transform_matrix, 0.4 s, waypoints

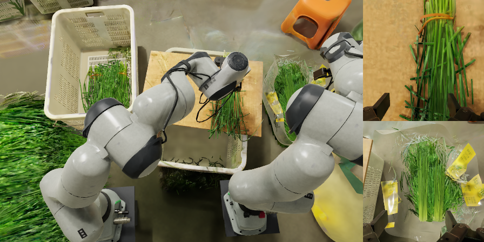R 462 -683 537, 20 1 -98, 0 -100 -1, 88. L 462 -242 469, 17 -2 -99, -14 -99 0, 87. Camera -27 -32 1526, 32 -2 -95, -7 -100 0
right matrix: 0.980 0.000 0.198 0.462 -0.001 -1.000 0.008 -0.683 0.198 -0.008 -0.980 0.537; gripper: 0.088
left matrix: 0.976 -0.139 0.169 0.462 -0.137 -0.990 -0.024 -0.242 0.171 0.000 -0.985 0.469; gripper: 0.087

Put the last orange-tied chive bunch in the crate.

right matrix: 0.980 0.000 0.201 0.463 -0.002 -1.000 0.007 -0.684 0.201 -0.007 -0.980 0.538; gripper: 0.087
left matrix: 0.974 -0.139 0.178 0.471 -0.137 -0.990 -0.023 -0.282 0.180 -0.002 -0.984 0.459
